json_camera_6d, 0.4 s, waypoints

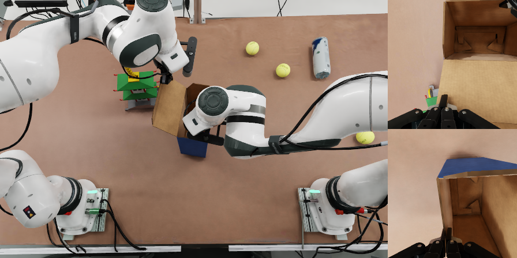R 64 -32 879, 5 9 99, -98 -20 7, 4. L -88 -187 839, 2 27 96, -15 95 -27, 0. Camera 1039, -1 -35 -94
{"right": {"position": [0.064, -0.032, 0.879], "rotation": [-0.209, 0.975, -0.079, -0.977, -0.204, 0.067], "gripper": 0.004}, "left": {"position": [-0.088, -0.187, 0.839], "rotation": [0.989, 0.137, -0.056, -0.148, 0.952, -0.269], "gripper": 0.000}}

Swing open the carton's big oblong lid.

{"right": {"position": [0.066, -0.032, 0.881], "rotation": [-0.211, 0.974, -0.083, -0.976, -0.205, 0.075], "gripper": 0.000}, "left": {"position": [-0.111, -0.176, 0.852], "rotation": [0.988, 0.134, -0.075, -0.149, 0.956, -0.254], "gripper": 0.000}}
